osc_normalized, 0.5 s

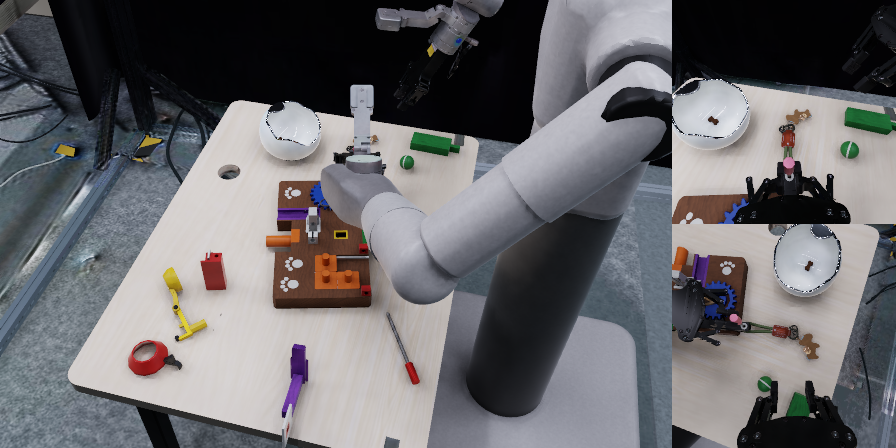R 309 -302 152, 47 17 -87, 34 -94 0, 34. L 378 -171 90, 23 -83 -50, -96 -26 0, 12. Camera 167 853 984, 17 -67 -72, -97 -24 0

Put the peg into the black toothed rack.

[0.000, 0.000, 0.000, 0.000, 0.000, 0.000, 0.04, -0.003, 0.001, -0.054, 0.000, 0.000, 0.000, 1.00]
